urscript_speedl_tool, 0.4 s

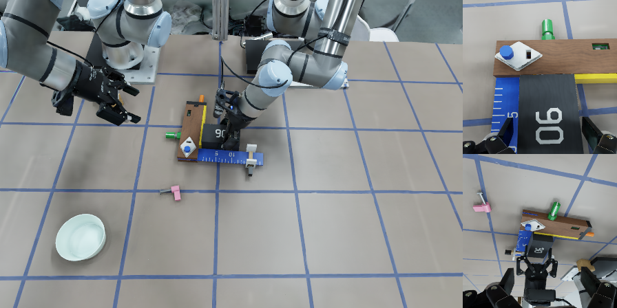R -214 585 479, 66 74 14, -20 0 98, 87. L 3 763 513, -42 91 3, 6 0 100, 88. Camera 803, 4 86 51, 100 -5 0

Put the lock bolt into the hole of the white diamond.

speedl(in_tool([0.000, 0.000, 0.000, 0.00, 0.00, 0.00]), a=5) # right
rq_move(1) # right
speedl(in_tool([0.046, -0.001, -0.100, 0.00, 0.00, 0.00]), a=5) # left
rq_move(0) # left
